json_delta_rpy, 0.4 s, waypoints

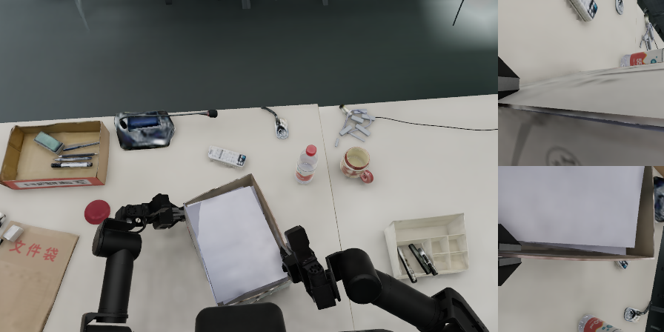R 293 -128 211, 56 27 -79, 40 -92 -3, 7. L 454 168 65, 16 -80 -58, -98 -18 -3, 0. Camera 77 -30 1325, 39 0 -92, -4 -100 -2

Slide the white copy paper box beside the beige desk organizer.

{"right": {"position": {"x": 7.2, "y": -15.4, "z": -1.7}, "rotation": {"roll": -1.7, "pitch": -0.4, "yaw": -0.3}, "grip": 0.03}, "left": {"position": {"x": -13.8, "y": -6.5, "z": -5.1}, "rotation": {"roll": -1.1, "pitch": 1.4, "yaw": -0.4}}}
